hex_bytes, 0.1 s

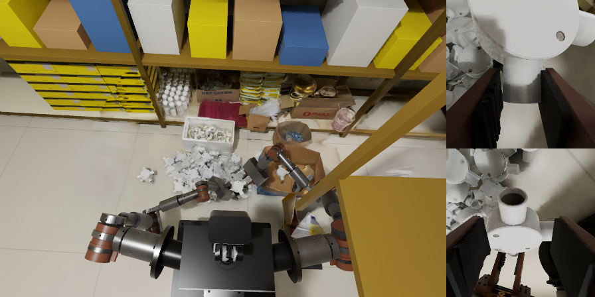R 168 1328 489, -39 90 -20, 55 5 -83, 41. L 65 1371 441, 57 81 15, 51 -21 -83, 23. Camera 1607, 2 88 47, 100 -2 0

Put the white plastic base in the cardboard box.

8078007FE80080080069D8047FD7FA800800800FFF
